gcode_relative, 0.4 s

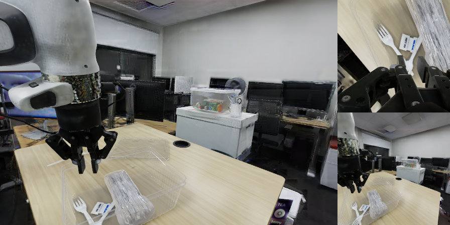R 308 -257 141, 15 14 -98, 71 -71 1, 25. Camera 141 -597 353, 79 57 -22, 59 -80 5

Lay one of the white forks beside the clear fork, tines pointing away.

G91 G1 X-3.0 Y-15.2 Z-12.5 A0.6 B-0.5 C-9.0 S24.6
